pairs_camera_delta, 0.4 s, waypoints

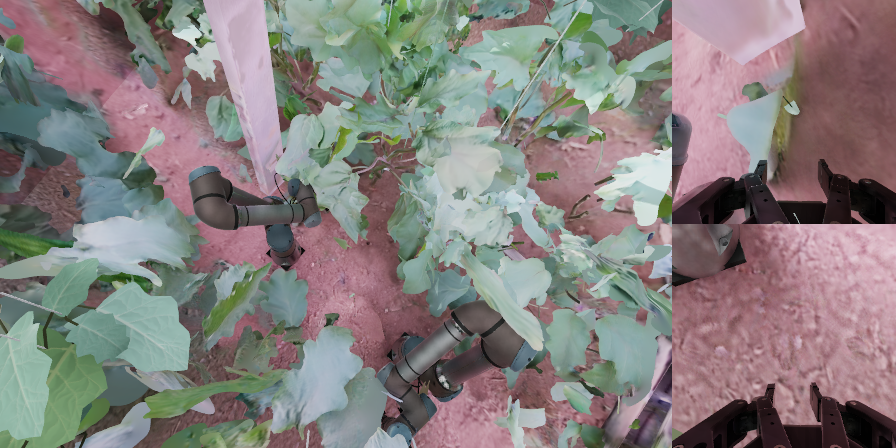R 201 793 1479, -1 37 93, 53 79 -31, 42. L -156 -73 1845, -38 37 85, 81 -30 50, 60. Camera 1758, 0 -38 -92

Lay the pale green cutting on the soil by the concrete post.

R: position x=+0 y=+0 z=+0 rotation rx=+0.0 ry=-0.1 rz=+0.0 grip=-1 | L: position x=+78 y=+106 z=-33 rotation rx=-31.5 ry=+21.7 rz=+31.9
